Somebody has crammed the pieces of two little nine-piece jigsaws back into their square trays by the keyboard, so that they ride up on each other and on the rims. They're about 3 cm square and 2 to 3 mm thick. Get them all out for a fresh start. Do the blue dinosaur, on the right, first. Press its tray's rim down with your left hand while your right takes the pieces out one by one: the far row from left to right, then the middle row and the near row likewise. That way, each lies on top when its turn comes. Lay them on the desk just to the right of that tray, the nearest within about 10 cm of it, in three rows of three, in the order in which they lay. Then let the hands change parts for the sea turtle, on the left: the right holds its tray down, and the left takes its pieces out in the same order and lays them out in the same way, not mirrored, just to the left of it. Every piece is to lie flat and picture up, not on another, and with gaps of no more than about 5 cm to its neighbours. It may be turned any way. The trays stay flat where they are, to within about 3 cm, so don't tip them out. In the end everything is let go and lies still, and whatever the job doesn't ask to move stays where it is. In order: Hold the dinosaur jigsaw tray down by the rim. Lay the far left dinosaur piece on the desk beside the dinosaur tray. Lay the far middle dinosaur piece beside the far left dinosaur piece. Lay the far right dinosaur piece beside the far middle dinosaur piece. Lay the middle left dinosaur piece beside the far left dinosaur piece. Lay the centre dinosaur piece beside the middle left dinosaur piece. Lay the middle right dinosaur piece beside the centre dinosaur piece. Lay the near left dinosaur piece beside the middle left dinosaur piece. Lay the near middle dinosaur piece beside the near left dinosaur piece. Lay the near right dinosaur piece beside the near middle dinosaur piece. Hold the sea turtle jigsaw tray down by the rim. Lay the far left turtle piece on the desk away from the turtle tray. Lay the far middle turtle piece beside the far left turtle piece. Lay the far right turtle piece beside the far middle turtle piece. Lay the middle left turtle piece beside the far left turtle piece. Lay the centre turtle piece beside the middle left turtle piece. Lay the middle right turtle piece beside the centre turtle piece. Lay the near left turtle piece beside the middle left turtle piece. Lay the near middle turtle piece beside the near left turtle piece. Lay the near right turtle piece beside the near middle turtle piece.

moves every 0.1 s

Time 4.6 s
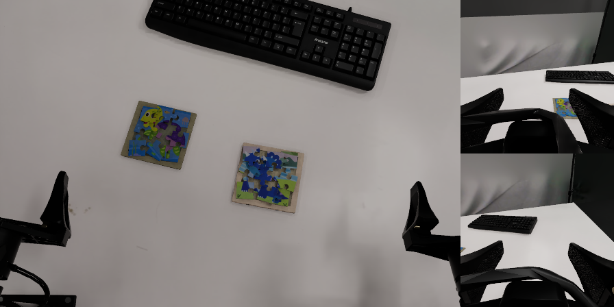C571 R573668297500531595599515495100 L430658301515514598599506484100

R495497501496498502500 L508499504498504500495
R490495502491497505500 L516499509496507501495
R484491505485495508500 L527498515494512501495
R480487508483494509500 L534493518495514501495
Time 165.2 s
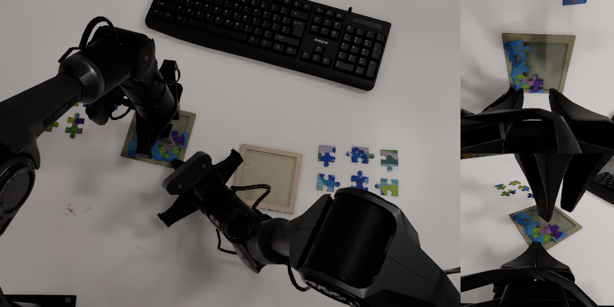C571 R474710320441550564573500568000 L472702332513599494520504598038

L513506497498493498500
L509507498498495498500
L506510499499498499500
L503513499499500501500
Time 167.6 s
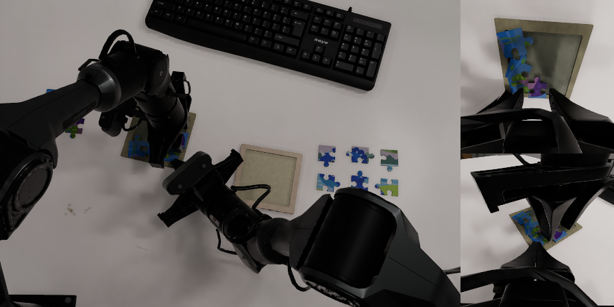C571 R474710320441550564574500568000 L474710331512599494518504598038

L500507499
L501504499
L501503499500500500495
L500502499500500500495
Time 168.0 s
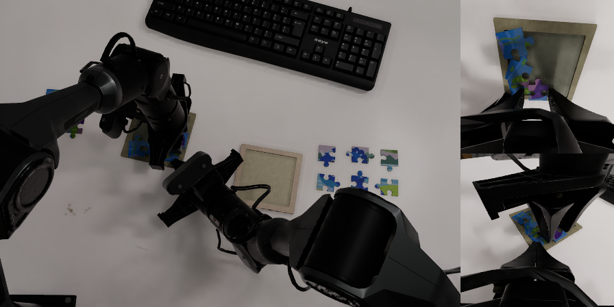C571 R474710320441550564574500568000 L474711330511599494518504598035

L500502500500500500495
L501502501500500499495
L501502501500500499495
L500502502501500499495
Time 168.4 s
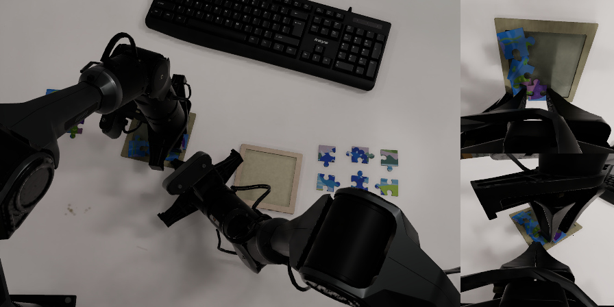C571 R474710320441550564574500568000 L474711330511599493519504598029

L500502502501499500495
L500502501500499500495
L500501502500499500495
L500501502501499500495
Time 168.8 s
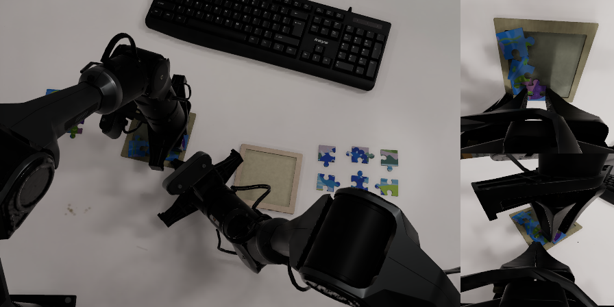C571 R474710320441550564574500568000 L474711330511599494519504598027

L500501501500499500495
L501495503501500500509
L502488505
L502484505
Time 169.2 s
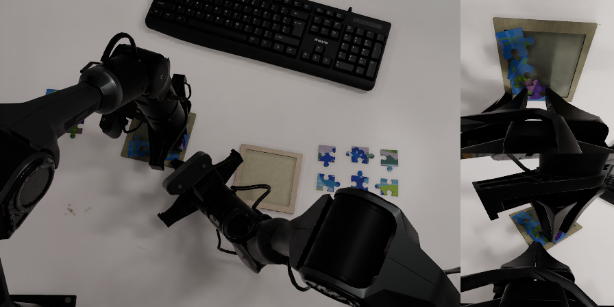C571 R474710320441550564574500568000 L474710331512599494519503598027

L502481503
L501484501
L500486499
L500487499
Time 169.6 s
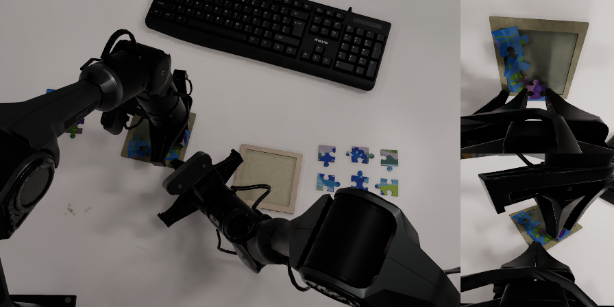C571 R474710320441550564574500568000 L475709332512599495519503598027

L500487499
L500487499
L500487499
L500489499
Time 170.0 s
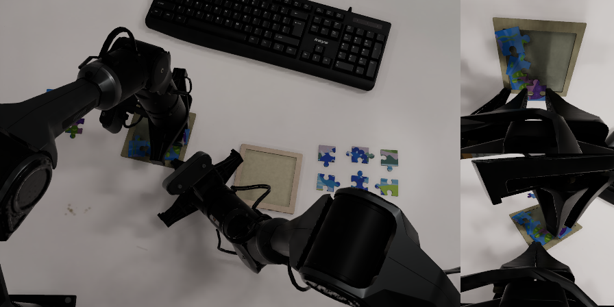C571 R474710320441550564574500568000 L475707332512599495519503598027

L500493500
L500497500
hold
hold
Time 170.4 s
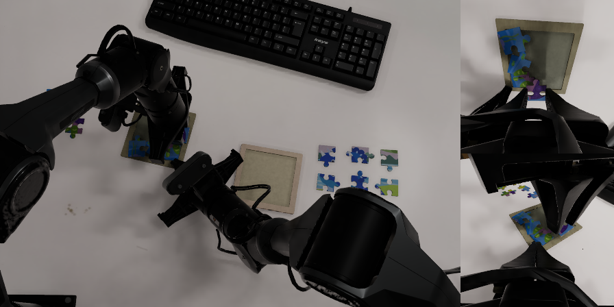C571 R474710320441550564574500568000 L475706331512599495519503598027

hold
L486500501500499499500
L471500503
L460501504500498500500
L455503504
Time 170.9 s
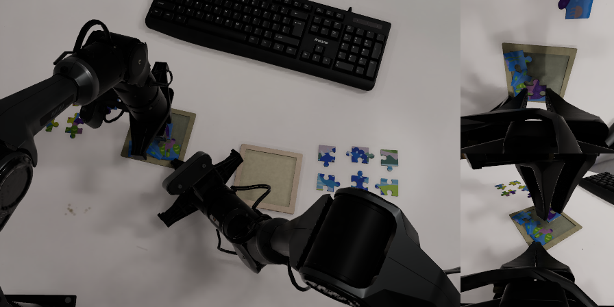C571 R474710320441550564574500568000 L466705333512599495517503599027

L456504504501499500500
L468504503
L468504503501499499500
L465504504
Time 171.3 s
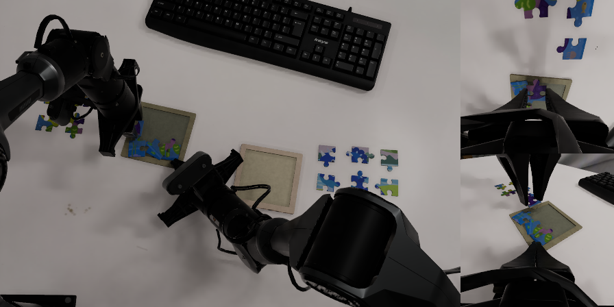C571 R474710320441550564574500568000 L454705334512599495515503599027

L459505504501499499500
L469505503
L477510502
L483515501500499499500
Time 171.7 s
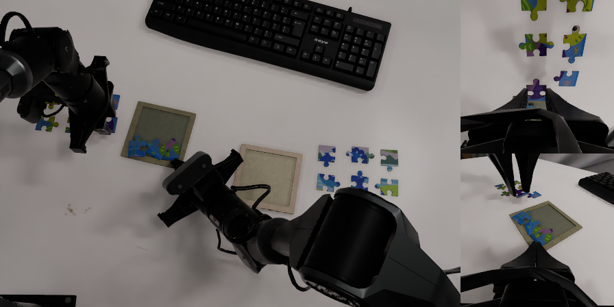C571 R474710320441550564574500568000 L443706336512599496514503599027

L488519500
L492522497499498498500
L496519496
L499515496
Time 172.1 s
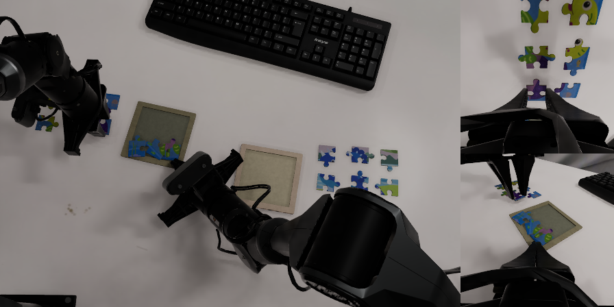C571 R474710320441550564574500568000 L440709336513599496512502599027

L502507498499500500514
L503503499500501501507
L503498499
L502493500
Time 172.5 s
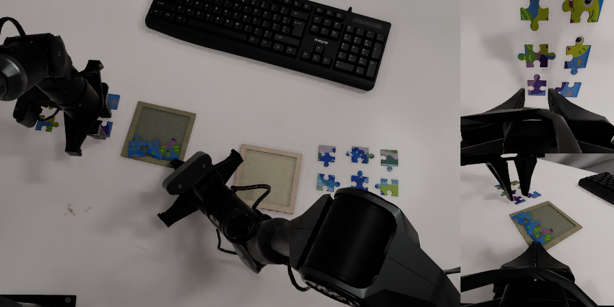C571 R474710320441550564574500568000 L440709336513599496513502599035

L509488496500504502518
L517485491500507503518
L526489486500511505509
L528495484500512506500
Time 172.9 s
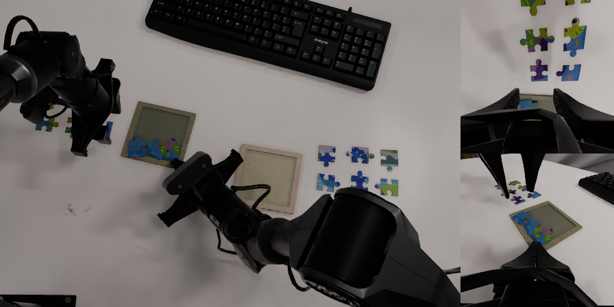C571 R474710320441550564574500568000 L446705334509600496521502598051

L525499485500511506500
L514502488499506504500
L510503489499505503500
L510503488499505503500
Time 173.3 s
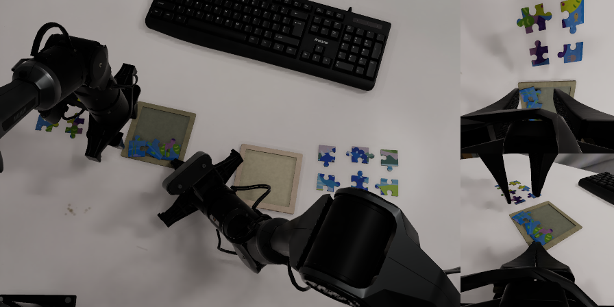C571 R474710320441550564574500568000 L452704332504600497529502596051

L511503488499505503500
L510504488499505503500
L507504490499504502500
L503507492499503502500
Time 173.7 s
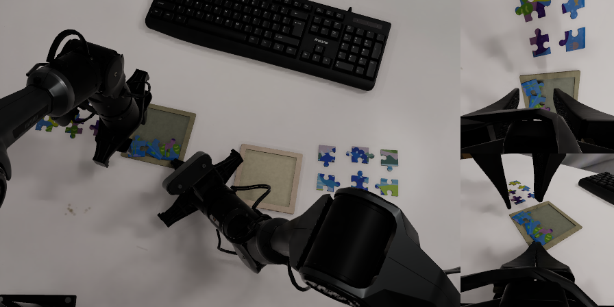C571 R474710320441550564574500568000 L455704329502600497534502594051

L500509494499503503500
L499511495500503503500
L499512496500503502500
L499511496
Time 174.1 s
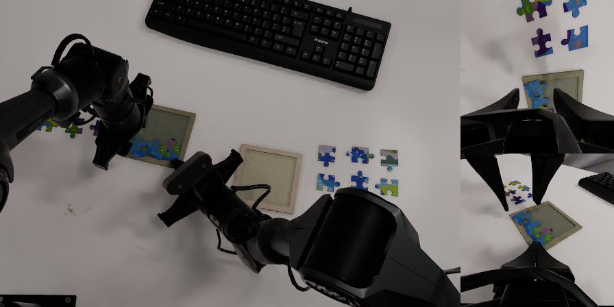C571 R474710320441550564574500568000 L455705328499600497536503593052

L500510497
L500509497
L500508497
L500508497
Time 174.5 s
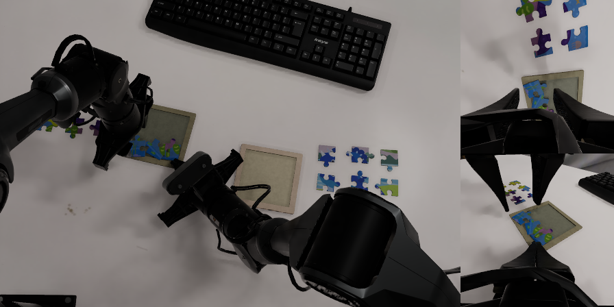C571 R474710320441550564574500568000 L455705329500600498536502593052

L500508497
L500507497
L500505498
L500503499
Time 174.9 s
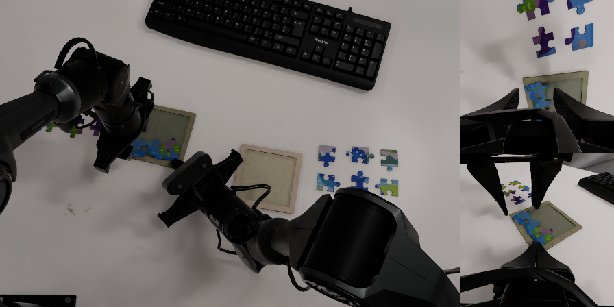C571 R474710320441550564574500568000 L455707328499600497537503593052

hold
hold
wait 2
L500506500500501501500
L501511499499503502500
